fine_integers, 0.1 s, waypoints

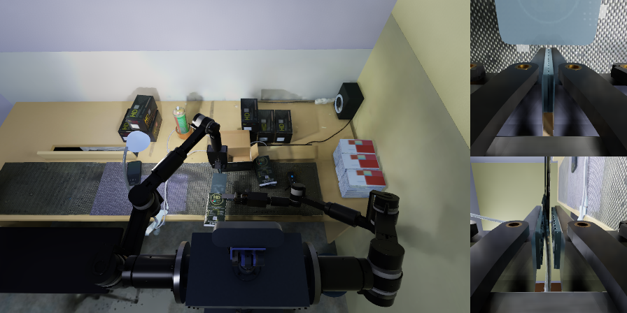R 383 93 136, 9 100 -1, 0 -1 -100, 6. L 531 121 140, 0 -1 -100, 6 100 -1, 0. Camera -106 18 1300, 53 2 -85, 1 -100 -2
38343,9309,13621,-15818,741,-677,617,53076,12125,13957,-912,-31399,97,0

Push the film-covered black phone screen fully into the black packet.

38425,9320,13672,-15722,776,-792,462,51173,12323,13945,-917,-31377,127,0
